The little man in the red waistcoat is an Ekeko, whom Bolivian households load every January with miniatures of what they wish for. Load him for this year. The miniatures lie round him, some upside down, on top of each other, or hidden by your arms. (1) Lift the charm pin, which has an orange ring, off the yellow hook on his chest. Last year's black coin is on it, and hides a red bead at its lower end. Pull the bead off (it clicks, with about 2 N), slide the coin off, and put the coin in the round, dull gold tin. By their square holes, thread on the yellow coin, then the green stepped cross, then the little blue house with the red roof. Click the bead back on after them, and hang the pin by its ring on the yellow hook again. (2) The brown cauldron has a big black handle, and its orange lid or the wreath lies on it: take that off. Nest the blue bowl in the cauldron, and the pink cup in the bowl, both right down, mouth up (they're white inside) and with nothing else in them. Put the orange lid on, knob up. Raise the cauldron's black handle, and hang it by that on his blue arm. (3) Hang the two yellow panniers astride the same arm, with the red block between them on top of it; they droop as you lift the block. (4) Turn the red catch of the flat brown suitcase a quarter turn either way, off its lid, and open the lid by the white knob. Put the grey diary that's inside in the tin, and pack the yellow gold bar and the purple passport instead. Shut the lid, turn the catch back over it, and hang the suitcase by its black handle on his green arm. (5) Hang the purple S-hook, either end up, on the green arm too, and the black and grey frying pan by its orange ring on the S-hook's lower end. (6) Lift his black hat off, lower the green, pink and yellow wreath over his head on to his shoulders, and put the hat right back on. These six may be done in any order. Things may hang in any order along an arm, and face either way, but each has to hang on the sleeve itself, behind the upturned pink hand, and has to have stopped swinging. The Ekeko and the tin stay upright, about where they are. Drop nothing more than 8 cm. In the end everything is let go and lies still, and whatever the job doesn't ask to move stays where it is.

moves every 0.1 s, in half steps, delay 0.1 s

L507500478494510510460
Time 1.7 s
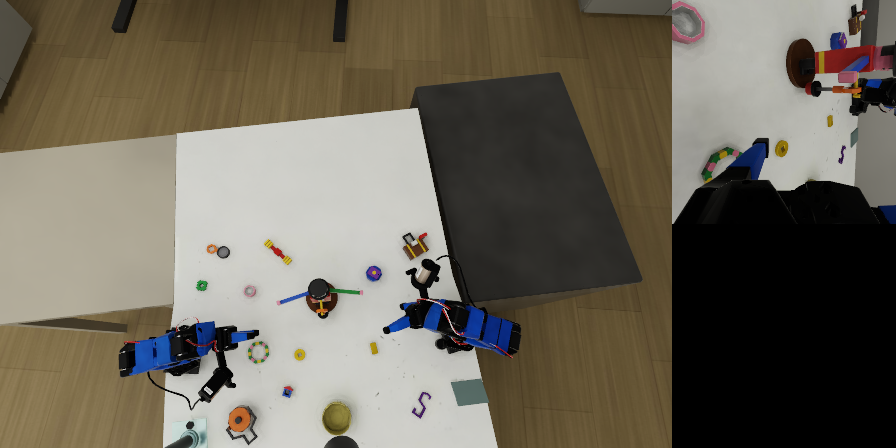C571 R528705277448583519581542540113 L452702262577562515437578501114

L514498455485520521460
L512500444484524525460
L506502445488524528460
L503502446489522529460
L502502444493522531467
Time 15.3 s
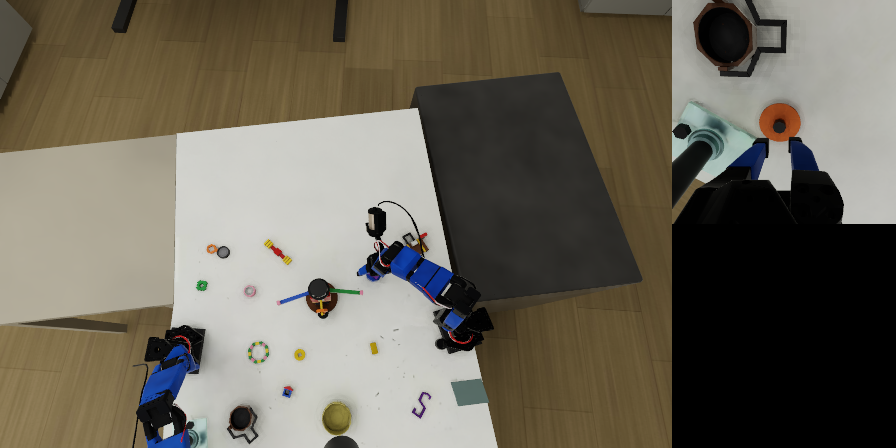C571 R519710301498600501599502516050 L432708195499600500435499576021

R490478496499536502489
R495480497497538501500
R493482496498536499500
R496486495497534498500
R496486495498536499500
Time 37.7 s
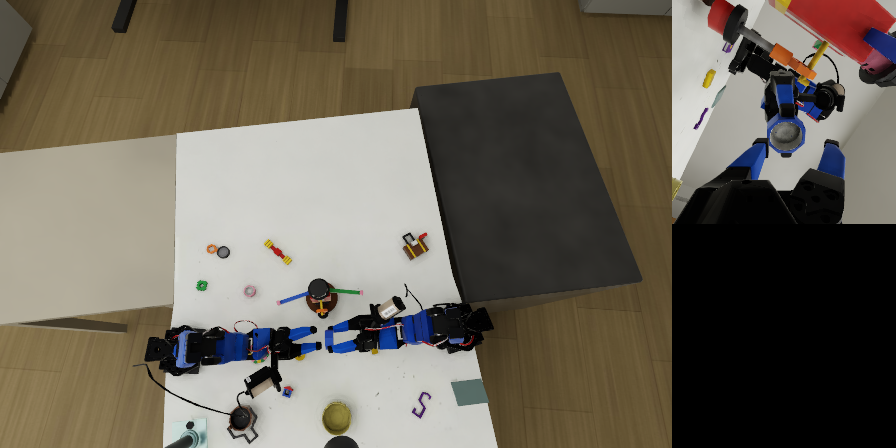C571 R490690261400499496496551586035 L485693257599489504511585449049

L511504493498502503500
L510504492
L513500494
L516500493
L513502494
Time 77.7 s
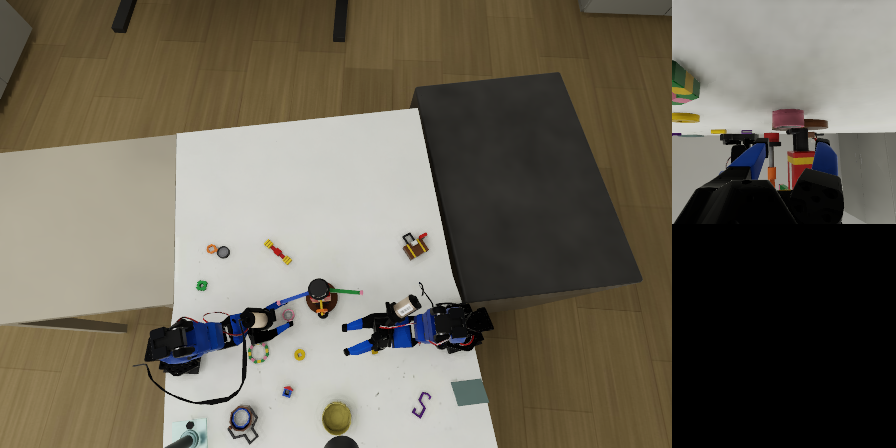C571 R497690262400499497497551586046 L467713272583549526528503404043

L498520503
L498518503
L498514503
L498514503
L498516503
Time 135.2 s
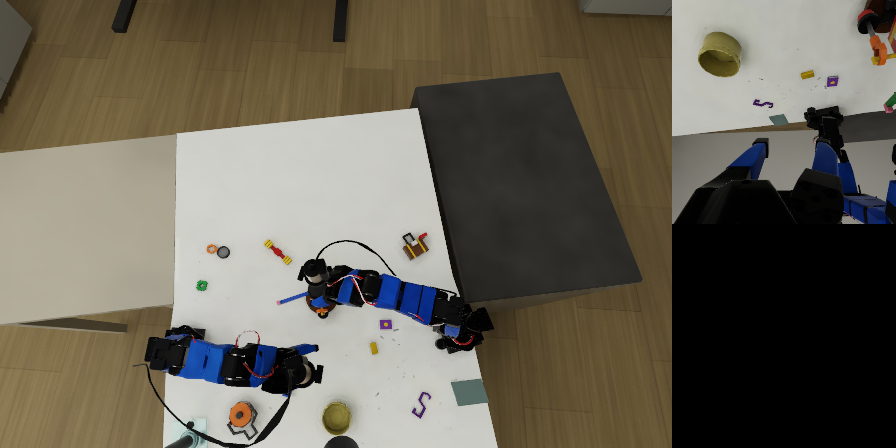C571 R482682285441579517530502595043 L482671247567574494489502401039

R503480511501504503500 L479466557500478493489
R501474506501502506500 L481468568500472493493
R501472506503502507500 L484478560501474494500
R501480506502502504500 L490488562500474496500
R501484506501502506500 L490494574500468496500
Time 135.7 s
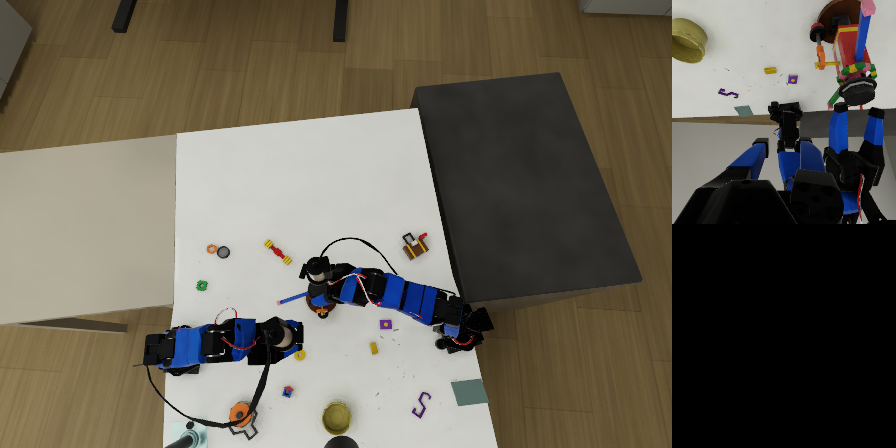C571 R482676285437575519530502595043 L477665261571570508509503400029

R501494506 L493498557501476498500
R501498506 L490498555501478498500
R501500506 L482500567501472498500
R501500506 L483500558501474498500
R504502505 L480498556499474497500
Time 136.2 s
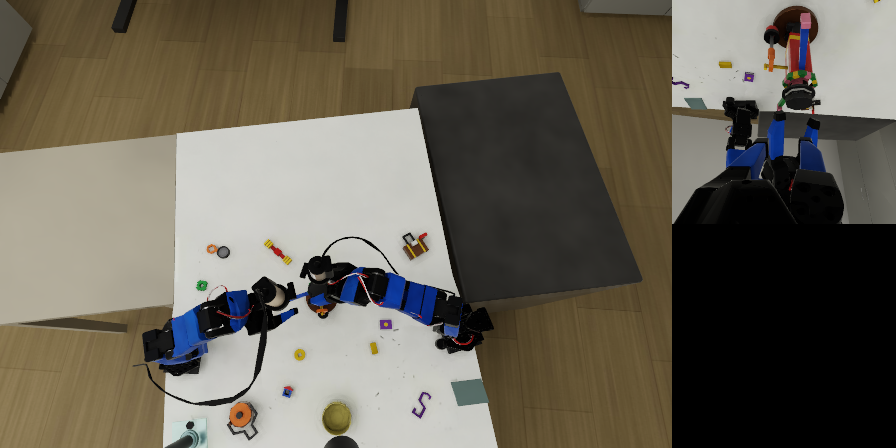C571 R482675285436575519531502595043 L474665275567570523529503404029

R504502505 L473500566501470498500
R501502506 L478500555501476498500
L478514550500478500500
L473528559498474503500
L474528552496476507500
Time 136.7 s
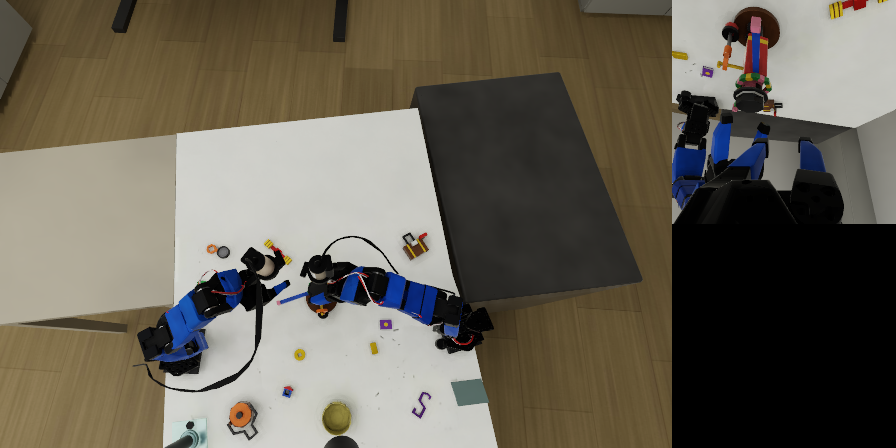C571 R482675286436575519531502595043 L468668290559572537551503414029

L484538542495482508500
L487556539493484512500
L487568537489484514500
L484564537490484513500
L481564538490484513500
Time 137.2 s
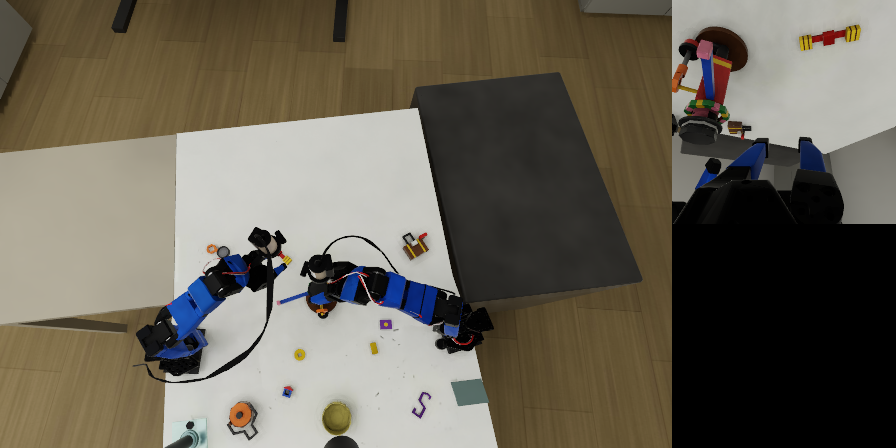C571 R482675286436575519531502595043 L465680299547579539561503421029

L482564536490484513500
L483564539490484513500
L483562539491484511500
L482556536492484509500
L489532521494490506500
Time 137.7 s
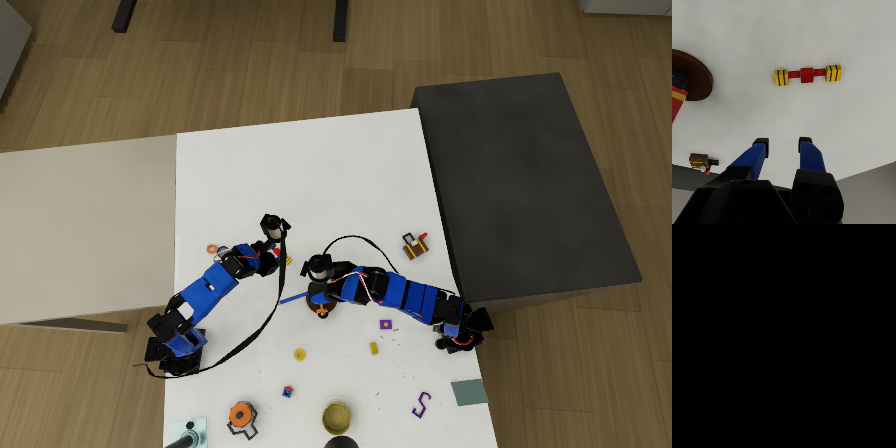C571 R482675286436575519531502595043 L461696307534586537570503428029

L488526519495492504500
L487528520495492504500
L486528522495492504500
L490520520499492502500
L492516516500494500500
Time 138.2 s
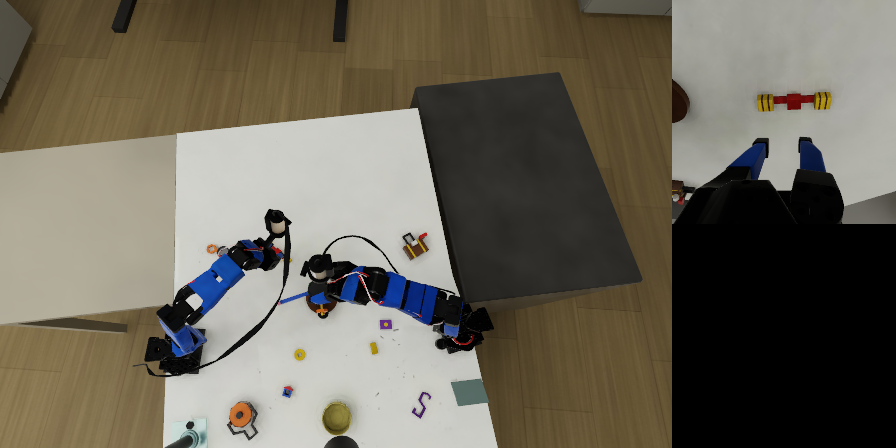C571 R482675286436575519531502595043 L459703310528590533573503432029

L493512515500494500500
L493510515500494500500
L495510516500494500500
L495510516
L494510513499496502500
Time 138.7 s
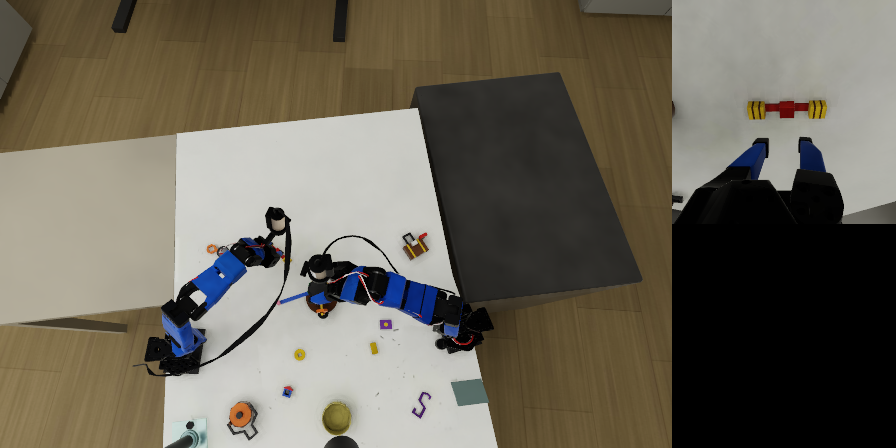C571 R482675286436575519531502595043 L458707312525592531575502434029

L495504511
L495502508
L496500507
L496500507
L496500507
L496500507
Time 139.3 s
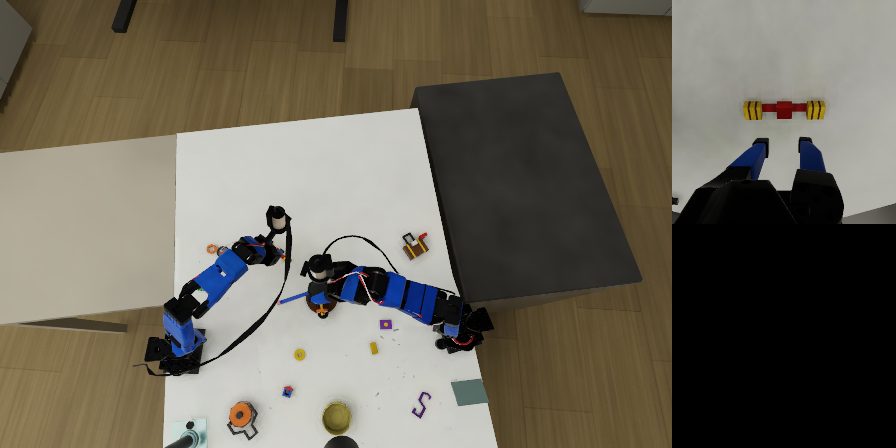C571 R482675286436575519531502595043 L458707313525592532575502434029

L497500505
hold
hold
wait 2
L498506499511502490500
L498512499522504483500
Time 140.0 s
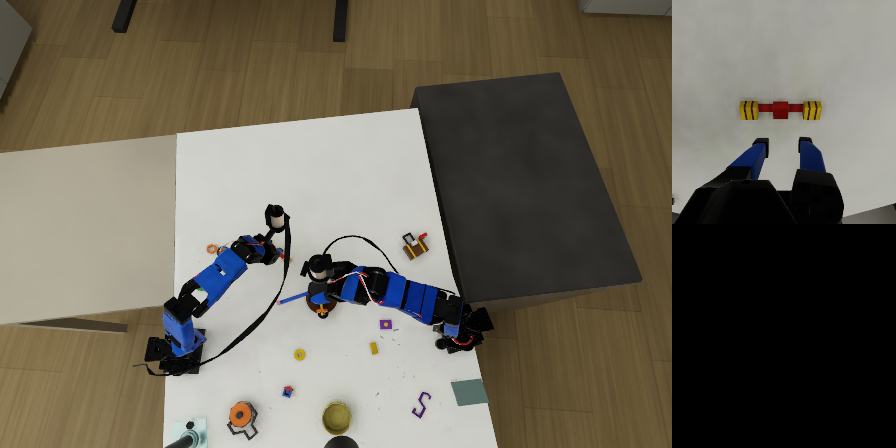C571 R482675286436575519531502595043 L458707314528589537576503435029

L493526493510502492500
L493532493
L496522495498500503500
L496522495
L499520497
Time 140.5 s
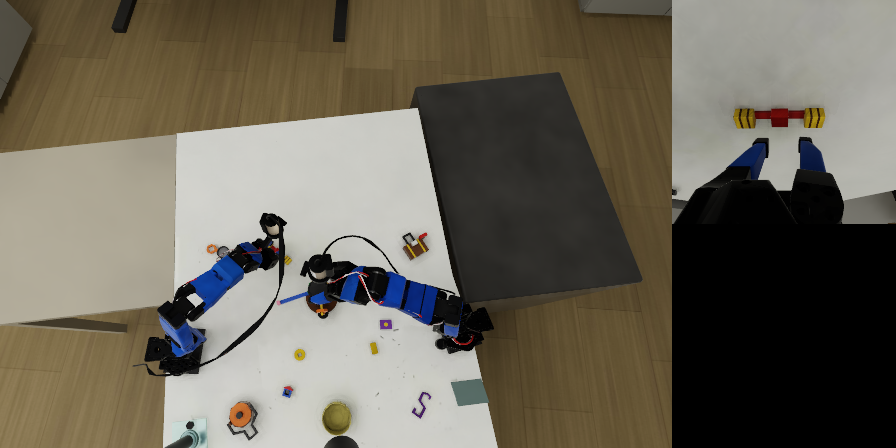C571 R482675286436575519531502595043 L457712313532586541576503435029

L497520498
L498514496
L498514496
L497516498
L496520495
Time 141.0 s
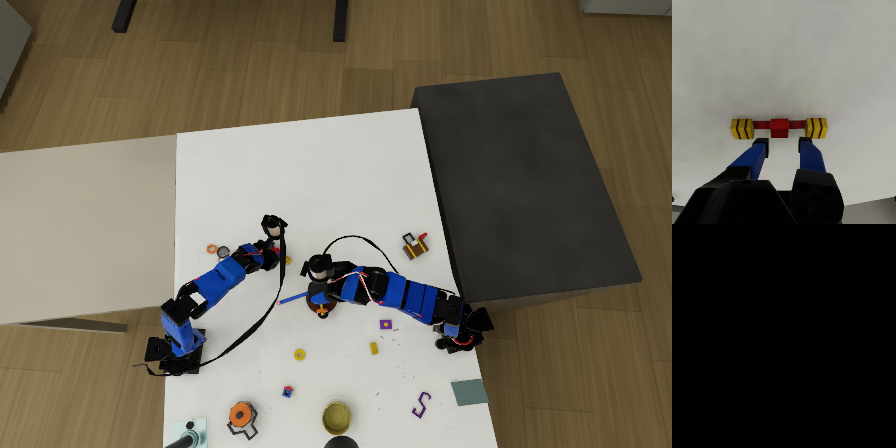C571 R482675286436575519531502595043 L458715314532586541576503435029

L498518496
L498512496
L496510495
L494510494
L496510495
L496508495
L496510495
L496510495
L498506496
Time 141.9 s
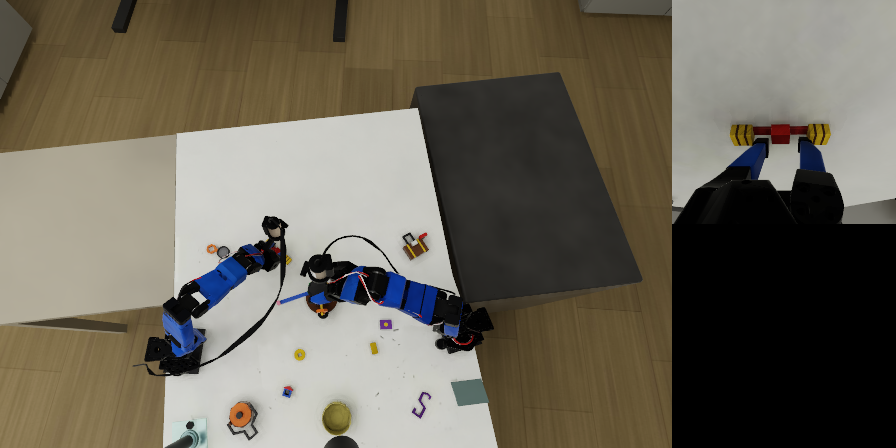C571 R482675286436575519531502595043 L458717314532585541576503435029

L498504496
hold
L500498500500500500491
L500498500501500498491
L502498501501500498483
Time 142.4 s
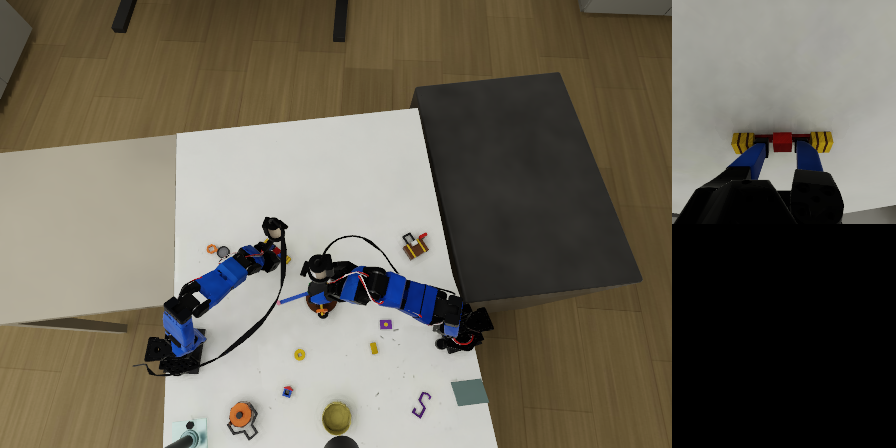C571 R482675286436575519531502595043 L457718313531586540576503435021

L502498501500500500485
L502498501500500500488
L502498501501500498489
L502496501501500498493
L500498500500500500493
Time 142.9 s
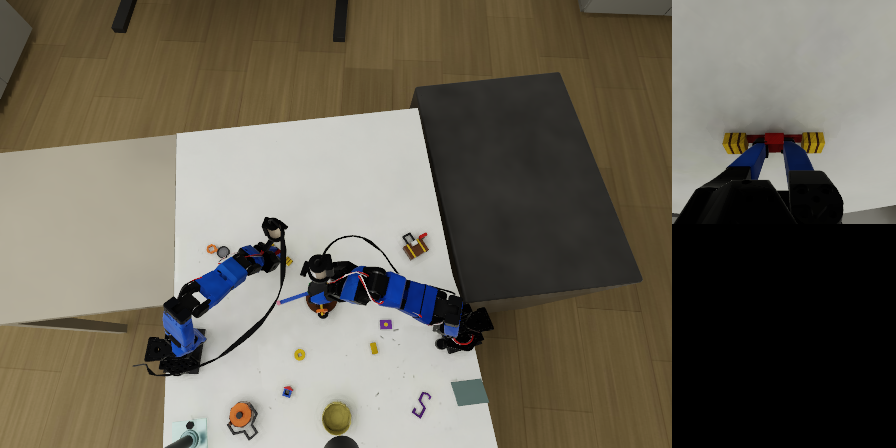C571 R482675286436575519531502595043 L457718313531586540576503435015

L502498501500500500493
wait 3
L502484501
L503470502
L503448502503500499490
L504426505505500496490
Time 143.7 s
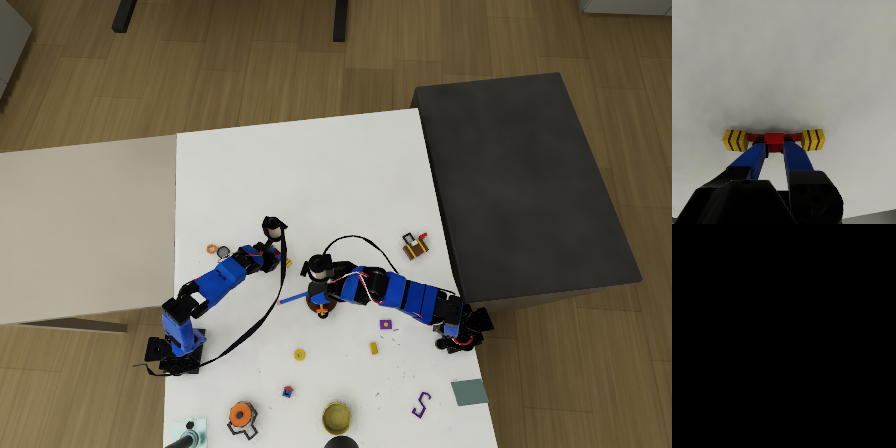C571 R482675286436575519531502595043 L456714313529588538576503435015

L504442505
L502464504
L502484501
L503488502
L503492502
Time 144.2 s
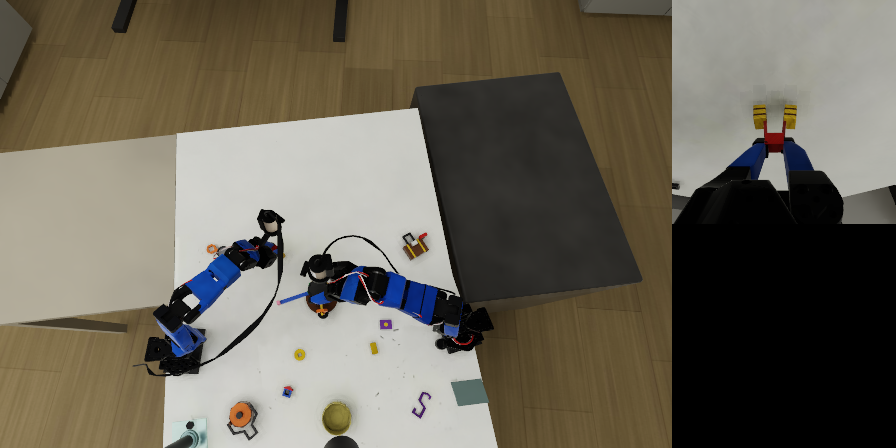C571 R482675286436575519531502595043 L457706313530587539576503435015

L501494503
L502494501
L502494501
L502496501
hold
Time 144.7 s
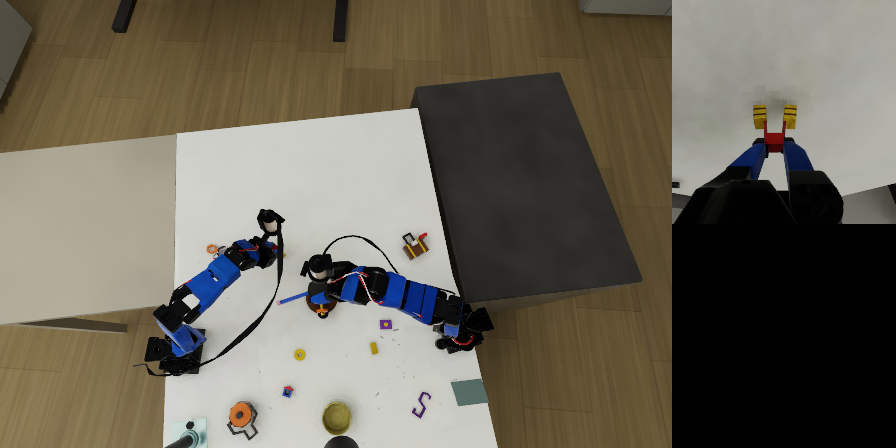C571 R482675286436575519531502595043 L457706313531586540576503435015

hold
hold
R525496516499508497500 L506478487500506500490
R551492532499518497500 L514456473502512501490
R561492538499522497500 L522446469503516499490
R536498522499512497500 L515468479503512499490
